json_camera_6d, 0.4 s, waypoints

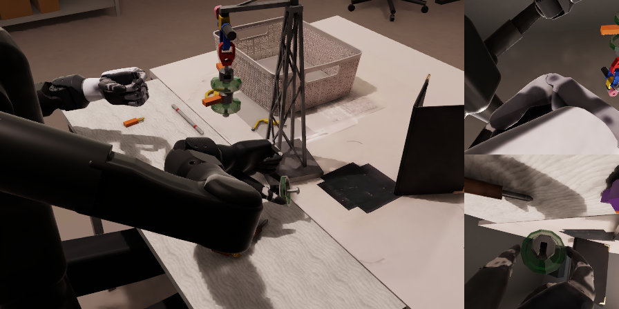R 97 73 971, 81 58 7, 21 -41 89, 60, tips 6 82 173, 7 159 179, -12 101 122, -23 102 121, -37 101 123. L -214 -146 1060, 26 10 -96, 91 -36 21, 23, tips 29 110 162, 31 158 167, 30 111 106, 50 114 101, 65 118 97. Camera 683, -1 -82 -58
{"right": {"position": [0.097, 0.073, 0.971], "rotation": [-0.545, 0.703, 0.457, 0.214, -0.411, 0.886], "gripper": 0.060, "thumb": [0.006, 0.082, 0.173], "index": [0.007, 0.159, 0.179], "middle": [-0.012, 0.101, 0.122], "ring": [-0.023, 0.102, 0.121], "little": [-0.037, 0.101, 0.123]}, "left": {"position": [-0.214, -0.146, 1.060], "rotation": [0.324, 0.927, 0.190, 0.908, -0.361, 0.212], "gripper": 0.023, "thumb": [0.029, 0.110, 0.162], "index": [0.031, 0.158, 0.167], "middle": [0.030, 0.111, 0.106], "ring": [0.050, 0.114, 0.101], "little": [0.065, 0.118, 0.097]}}

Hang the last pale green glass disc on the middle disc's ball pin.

{"right": {"position": [0.107, 0.084, 0.966], "rotation": [-0.506, 0.713, 0.485, 0.278, -0.397, 0.874], "gripper": 0.045, "thumb": [0.006, 0.082, 0.173], "index": [0.007, 0.159, 0.179], "middle": [-0.012, 0.101, 0.122], "ring": [-0.023, 0.102, 0.121], "little": [-0.037, 0.101, 0.123]}, "left": {"position": [-0.215, -0.143, 1.059], "rotation": [0.323, 0.927, 0.189, 0.907, -0.361, 0.217], "gripper": 0.030, "thumb": [0.029, 0.111, 0.162], "index": [0.031, 0.157, 0.167], "middle": [0.030, 0.111, 0.106], "ring": [0.050, 0.114, 0.101], "little": [0.065, 0.118, 0.097]}}
